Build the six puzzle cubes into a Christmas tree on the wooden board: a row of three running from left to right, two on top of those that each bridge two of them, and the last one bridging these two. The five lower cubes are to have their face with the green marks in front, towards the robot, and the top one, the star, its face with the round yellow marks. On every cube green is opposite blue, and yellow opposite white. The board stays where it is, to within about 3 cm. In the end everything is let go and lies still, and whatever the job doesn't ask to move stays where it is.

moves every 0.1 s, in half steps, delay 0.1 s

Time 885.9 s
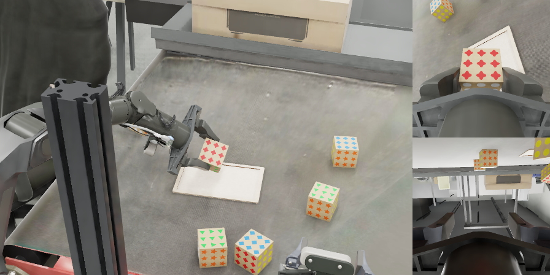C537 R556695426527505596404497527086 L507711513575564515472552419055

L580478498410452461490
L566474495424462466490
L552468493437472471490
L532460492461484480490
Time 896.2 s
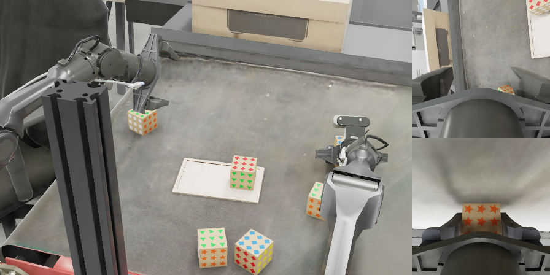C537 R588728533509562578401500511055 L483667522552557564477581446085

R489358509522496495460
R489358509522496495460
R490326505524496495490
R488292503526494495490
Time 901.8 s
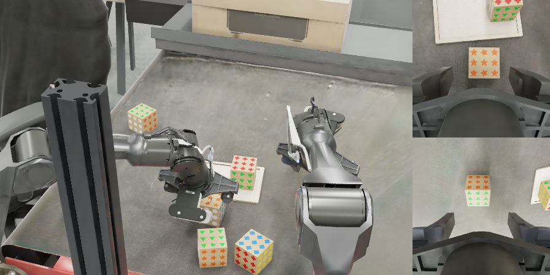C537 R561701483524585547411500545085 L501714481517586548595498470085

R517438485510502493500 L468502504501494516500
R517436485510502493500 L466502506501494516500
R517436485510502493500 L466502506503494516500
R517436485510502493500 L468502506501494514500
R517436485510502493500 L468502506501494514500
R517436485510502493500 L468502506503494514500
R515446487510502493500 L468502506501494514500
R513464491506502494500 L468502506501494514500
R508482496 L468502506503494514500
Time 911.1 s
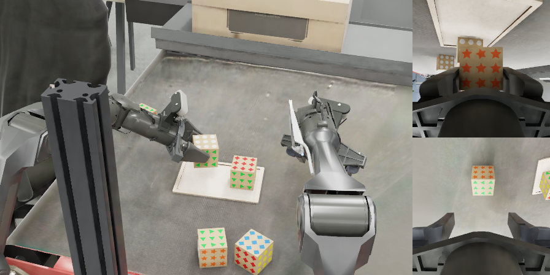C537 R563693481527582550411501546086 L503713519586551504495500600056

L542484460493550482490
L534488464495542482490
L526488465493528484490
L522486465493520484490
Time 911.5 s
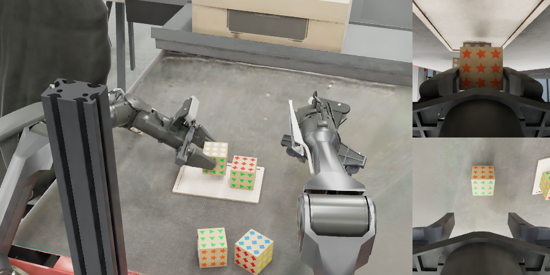C537 R563693481527582550411501546086 L508718518586549486515501599056

L526476465493514484490
L530468466493512484490
L528456467493512484490
L521448473493510482490
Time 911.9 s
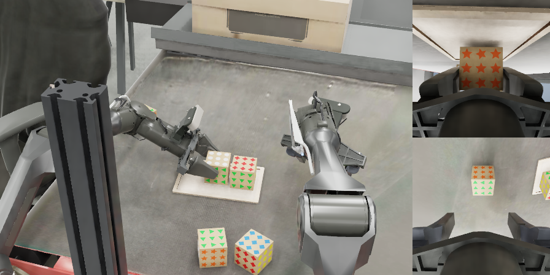C537 R563693481527582550411501546086 L510724516585550483519501598056

L517446475493508482514
L513446477493508484512
L513446477493508484509
L513446475493508484500
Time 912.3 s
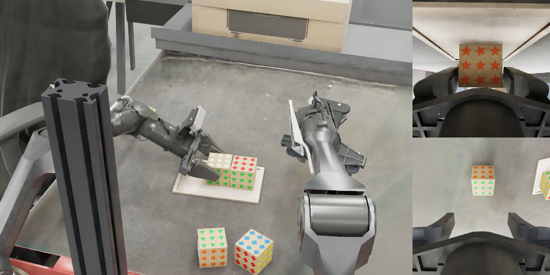C537 R563693481527582550411501546086 L510724516585550483519501598066

L511450475491508483500
L511450475491508483500
L495426482493506482500
L479400489495504482500
L462392496487496483500
L452392499479490487500
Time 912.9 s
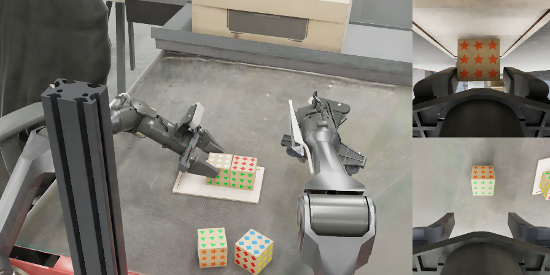C537 R563693481527582550411501546086 L509720518586549484518499598066

L448414501450474493500
L448434501426460500500
L452448505410446499520
L455454516406436499520
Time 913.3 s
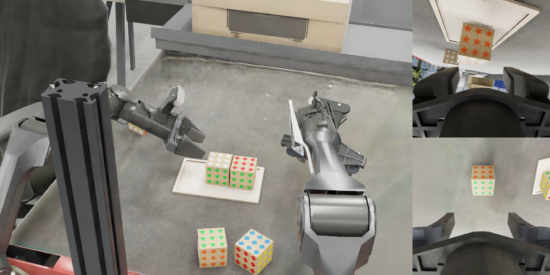C537 R563693481527582550411501546086 L499713523586550492497522598071

L457458526406430495510
L458460532406426491500
L458460532409426487500
L460462532411424483500
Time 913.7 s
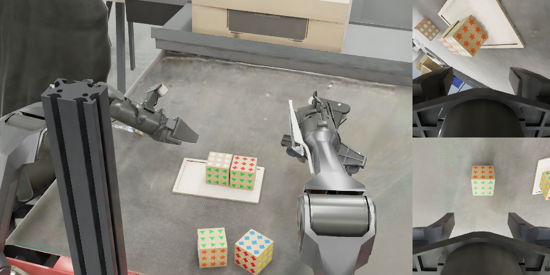C537 R563693481527582550411501546086 L491713530585553506457562565085

L458462532413424479500
L458464534413422475500
L456466536415422472500
L456466538418420468500
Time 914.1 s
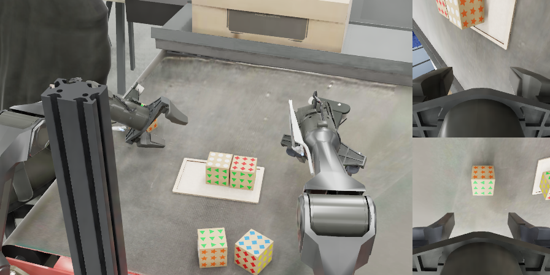C537 R563693481527582550411501546086 L482713538580556521442581506085

L456470538422420464500
L456472538422418460500
L454474540426418456500
L452474540426418454500
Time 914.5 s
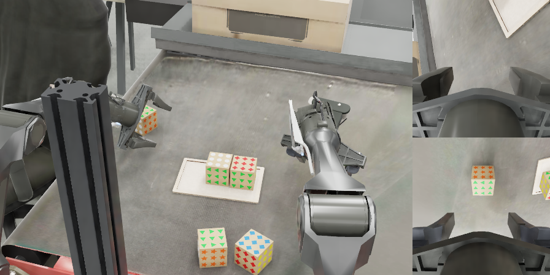C537 R563693481527582550411501546086 L474713545574557536465578448085

L452474542431418448500
L452474542433418446500
L452474542437418443500
L452472542439416439500
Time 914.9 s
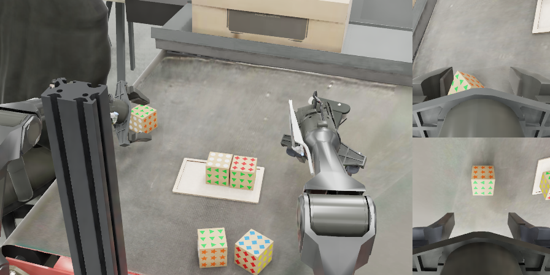C537 R563693481527582550411501546086 L465714554565558549515554417085

L452474540443420437500
L454474540447422435500
L462476532459436444500
L471480524468450452500
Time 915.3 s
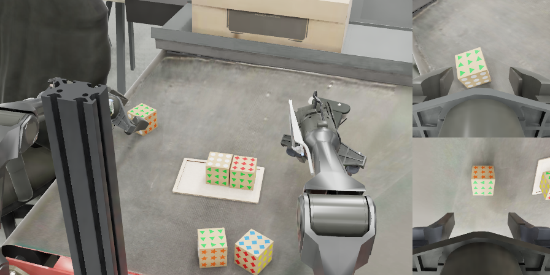C537 R563693481527582550411501546086 L456714561555557561564518425085

L485482513482472469500
L496482504491486481500
L502484500497494488500
L504484498498498492500
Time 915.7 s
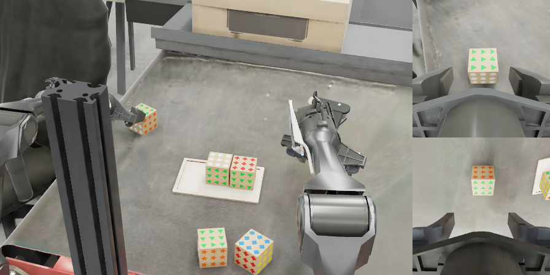C537 R563693481527582550411501546086 L453713564551556565578502437085

L504484496498500492500
L506484496498500492500
L506484496498500492500
L506484496498500492500
L506484496498500492500
L506484496498500492500
L506484496498500492500
L506486496498500492500
L504488496498500494500
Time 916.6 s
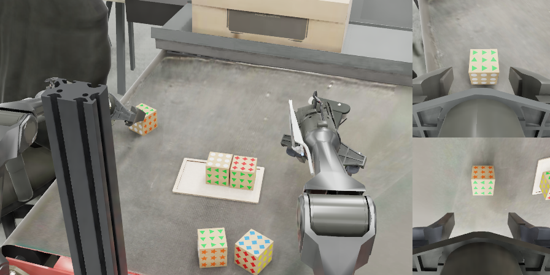C537 R563693481527582550411501546086 L453713564551556565578501438085

L504488496
L502490496
L502490496
L502490496
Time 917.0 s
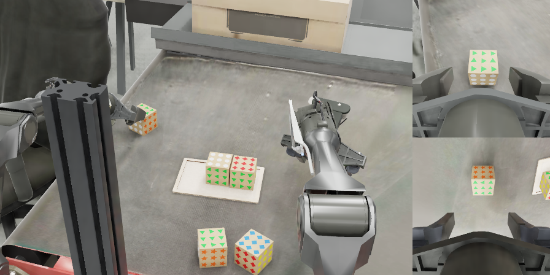C537 R563693481527582550411501546086 L453713564552555565579500438085

L502490496
L502490496
L502490496
L500490498
L500492498
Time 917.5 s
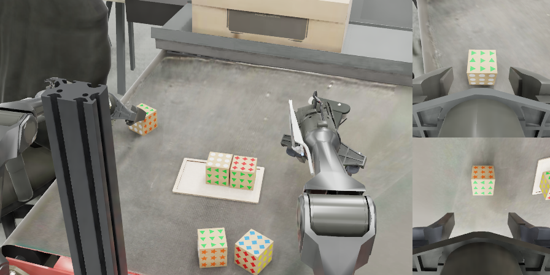C537 R563693481527582550411501546086 L453713564552555565578499438085

L500494500
L500494500
L500494500
L506522504
L510548509498502502500
L517564515
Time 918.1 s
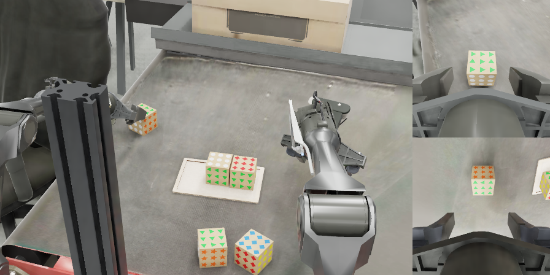C537 R563693481527582550411501546086 L453713564553555565578499438085

L521578519
L523562521
L525540523504502502500
L523524527
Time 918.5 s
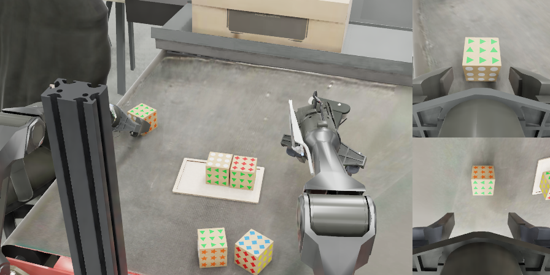C537 R563693481527582550411501546086 L455724566552557563578498437085

L522516529504500502500
L517510519504500502460
L514506509502500502460
L510502503502500502460
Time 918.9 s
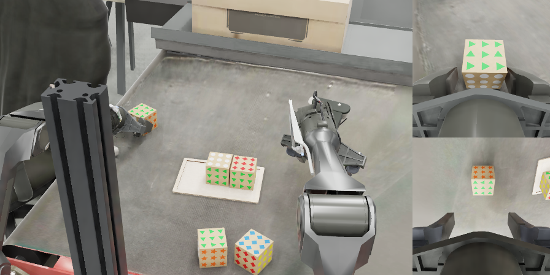C537 R563693481527582550411501546086 L458727570552556564578499438063

L506500502502500502460
L506500502502500502460
L506500500502502502460
L508466500504502502490
